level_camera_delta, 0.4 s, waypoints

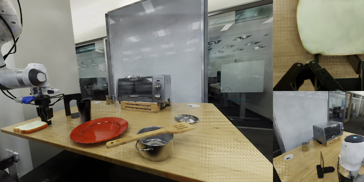R -558 240 643, 0 100 -2, -88 1 47, 59. Camera 250, -1 13 99, 100 7 0

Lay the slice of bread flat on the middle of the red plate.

R489492472502492501500
